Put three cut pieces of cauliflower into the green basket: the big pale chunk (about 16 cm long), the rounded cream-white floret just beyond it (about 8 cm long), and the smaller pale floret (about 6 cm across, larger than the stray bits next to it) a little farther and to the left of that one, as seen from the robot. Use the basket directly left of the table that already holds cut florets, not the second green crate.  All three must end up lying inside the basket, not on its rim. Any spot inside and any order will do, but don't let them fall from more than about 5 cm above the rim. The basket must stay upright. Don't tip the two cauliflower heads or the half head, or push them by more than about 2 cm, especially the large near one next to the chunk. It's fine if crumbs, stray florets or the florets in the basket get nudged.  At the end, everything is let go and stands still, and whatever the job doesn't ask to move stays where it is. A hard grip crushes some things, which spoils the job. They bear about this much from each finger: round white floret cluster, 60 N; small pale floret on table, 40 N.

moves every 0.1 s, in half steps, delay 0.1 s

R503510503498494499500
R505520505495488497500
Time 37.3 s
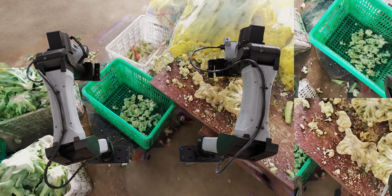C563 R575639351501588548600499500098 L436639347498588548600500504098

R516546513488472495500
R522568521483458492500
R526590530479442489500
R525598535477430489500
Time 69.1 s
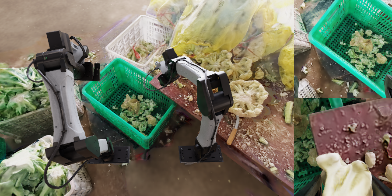C563 R521700376482595524578499563053 L436639347498588548600500504098

R395558428483460484500
R408588433483468484500
R431614449489482488500
R444628467496492493500
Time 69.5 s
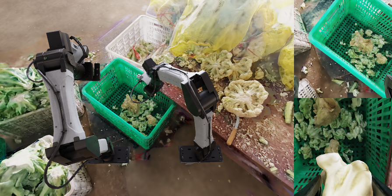C563 R503710363485598510562502579053 L436639347498588548600500504098

R463642485501500496500
R473648501503504497500
R480644511506504499500
R482640519506504500500
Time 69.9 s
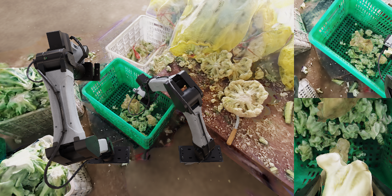C563 R499735357490599503559503581053 L436639347498588548600500504098

R482616519507502502500
R482598519507502502500
R479560522509502504500
R475534525510502506500
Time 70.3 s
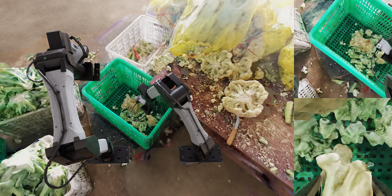C563 R500756356493600502560503580053 L436639347498588548600500504098

R475510525510502506518
R479500522509500504518
R483496515506500500512
R488498509
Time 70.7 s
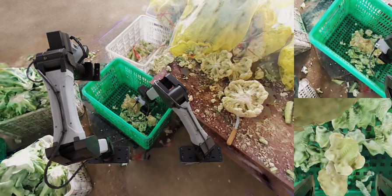C563 R498759358490599505560502580070 L436639347498588548600500504098

R489498507
R491500506
R495500503
hold
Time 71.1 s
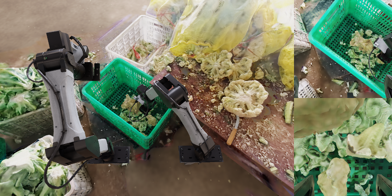C563 R497759359490599507559501580071 L436639347498588548600500504098

R503502497
R503502497
hold
hold
